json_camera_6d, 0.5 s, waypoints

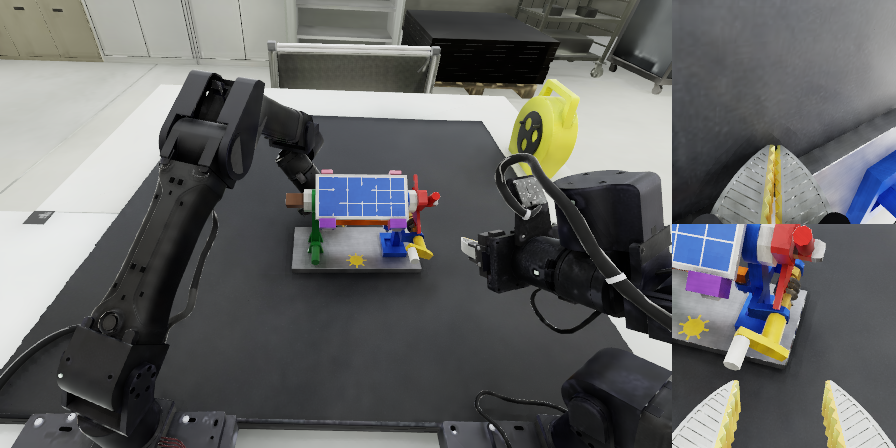R 200 25 498, -28 -15 95, 95 -17 26, 33. L 14 -2 780, 57 72 39, 82 -50 -27, 0. Camera 522, 4 -76 -65
{"right": {"position": [0.200, 0.025, 0.498], "rotation": [-0.123, -0.974, -0.188, 0.951, -0.170, 0.259], "gripper": 0.033}, "left": {"position": [0.014, -0.002, 0.780], "rotation": [-0.006, -0.476, 0.879, 0.822, -0.503, -0.267], "gripper": 0.000}}

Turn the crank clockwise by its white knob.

{"right": {"position": [0.200, 0.025, 0.498], "rotation": [-0.122, -0.974, -0.189, 0.951, -0.169, 0.259], "gripper": 0.034}, "left": {"position": [0.005, -0.044, 0.776], "rotation": [-0.002, -0.536, 0.844, 0.830, -0.472, -0.298], "gripper": 0.000}}
